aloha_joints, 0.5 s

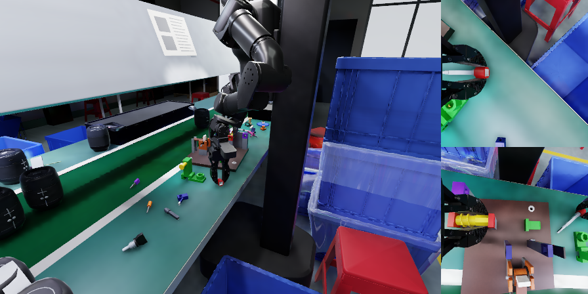R joints 0 -38 65 -133 56 66 80, 120 -70 112, -18 23 -96, 98 12 -16, 24. L joints 50 35 -15 -133 161 -68 25, 26 276 29, 0 -3 -100, 71 71 -2, 26. Camera -341 1039 533, 40 -83 -38, -90 -43 0
[0.875, 0.615, -0.269, -2.324, 2.806, -1.190, 0.436, 0.24, -0.007, -0.659, 1.142, -2.315, 0.979, 1.144, 1.396, 0.23]

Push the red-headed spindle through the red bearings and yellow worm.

[0.880, 0.613, -0.265, -2.322, 2.806, -1.183, 0.434, 0.53, -0.007, -0.659, 1.142, -2.315, 0.979, 1.144, 1.396, 0.00]
